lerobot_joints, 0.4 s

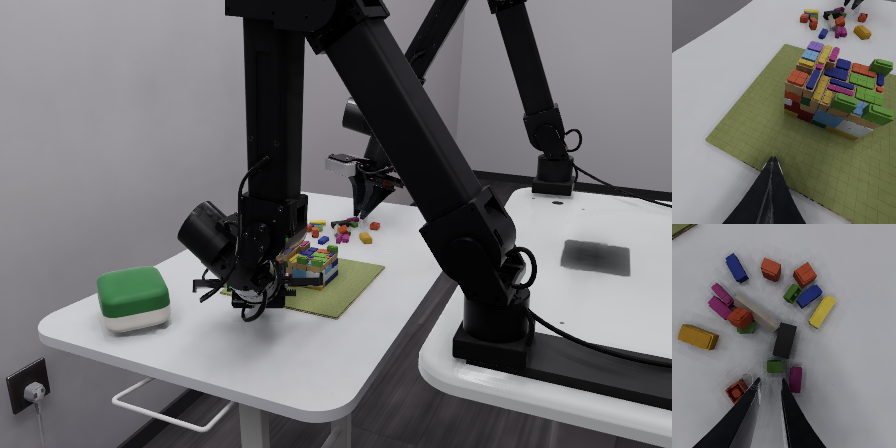R joints 7 110 51 -15 -18 -51, 340 -212 28, 19 34 -92, 86 -51 -1, 19. L joints -3 122 39 30 46 47, 345 154 16, 33 -75 -57, -91 -41 1, 0. Camera -72 841 409, 38 -86 -34, -91 -40 0
{"right_j1.pos": 7.3, "right_j2.pos": 109.7, "right_j3.pos": 50.8, "right_j4.pos": -15.2, "right_j5.pos": -18.1, "right_j6.pos": -50.7, "right_grip.pos": 21, "left_j1.pos": -3.2, "left_j2.pos": 122.4, "left_j3.pos": 38.9, "left_j4.pos": 29.6, "left_j5.pos": 46.4, "left_j6.pos": 47.2, "left_grip.pos": 0}

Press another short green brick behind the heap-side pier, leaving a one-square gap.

{"right_j1.pos": 8.1, "right_j2.pos": 112.1, "right_j3.pos": 50.9, "right_j4.pos": -11.4, "right_j5.pos": -18.8, "right_j6.pos": -50.3, "right_grip.pos": 22, "left_j1.pos": -3.2, "left_j2.pos": 122.4, "left_j3.pos": 38.9, "left_j4.pos": 29.6, "left_j5.pos": 46.4, "left_j6.pos": 47.2, "left_grip.pos": 0}
